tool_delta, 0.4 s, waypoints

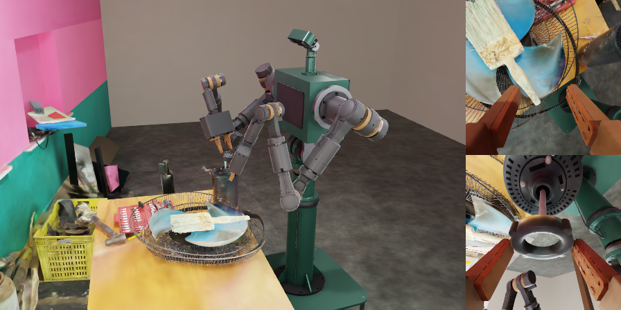R -31 642 1843, 31 90 -31, 70 0 72, 46. L 1 642 1555, -33 89 31, 29 -21 93, 36. Camera 911, 0 34 94, 100 0 0

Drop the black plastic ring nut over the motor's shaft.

R511499517500500499480 L500500500500500500499
